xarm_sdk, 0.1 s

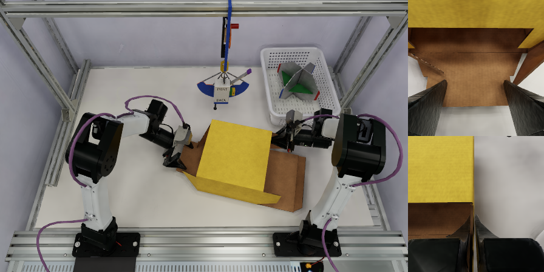R 348 -222 70, 24 96 -17, 97 -24 -2, 2. L 296 64 40, -22 -84 -50, -97 24 3, 83. Camera -167 1 954, 51 1 -86, 0 -100 -1
right.set_servo_cartesian([347.9, -222.0, 69.5, -174.5, -80.1, 70.6])
right.set_gripper_position(24)
left.set_servo_cartesian([296.3, 64.4, 40.0, 176.3, -59.9, -100.7])
left.set_gripper_position(839)

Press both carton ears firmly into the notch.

right.set_servo_cartesian([347.6, -221.2, 64.9, -173.5, -79.2, 69.8])
right.set_gripper_position(0)
left.set_servo_cartesian([300.8, 65.6, 41.9, 178.4, -60.0, -102.4])
left.set_gripper_position(847)
